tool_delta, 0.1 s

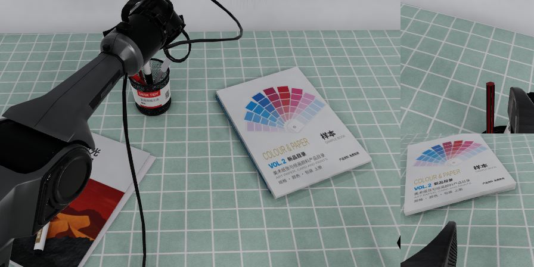R 322 435 158, -15 37 92, 99 10 12, 100. L -120 398 571, -27 60 76, 94 -1 34, 14. Camera 569, 0 79 62, 100 0 0

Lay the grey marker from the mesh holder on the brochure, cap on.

R500500500 L540496471488501508486
